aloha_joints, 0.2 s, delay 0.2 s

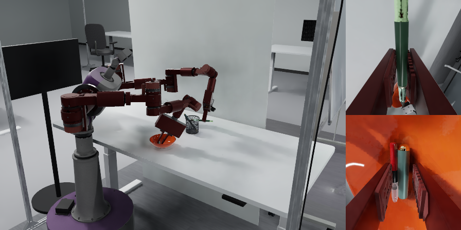R joints 34 102 -10 -51 120 101 -37, 358 -4 31, -49 -10 -87, 85 15 -50, 19. L joints -38 78 -8 -52 -122 83 -34, 608 84 145, -17 -58 -80, -5 -80 59, 10. Camera 602 -1715 827, -9 93 -34, 99 10 0
[-0.668, 1.354, -0.132, -0.906, -2.123, 1.452, -0.601, 0.11, 0.596, 1.780, -0.179, -0.898, 2.086, 1.755, -0.645, 0.21]

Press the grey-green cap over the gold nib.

[-0.668, 1.354, -0.132, -0.906, -2.123, 1.452, -0.601, 0.00, 0.569, 1.766, -0.141, -0.915, 2.042, 1.763, -0.629, 0.19]
